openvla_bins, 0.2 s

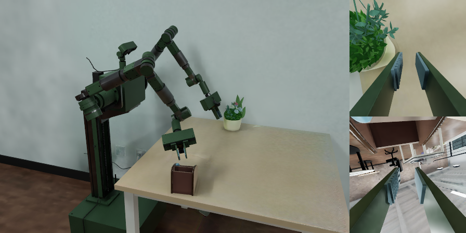R 33 175 1423, 12 57 -81, 97 -23 -2, 25. L 288 0 2085, 46 88 9, -61 39 -69, 23. Camera 827, 0 -94 -34

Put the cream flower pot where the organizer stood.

122 111 84 123 95 115 72 128 128 128 128 128 128 66
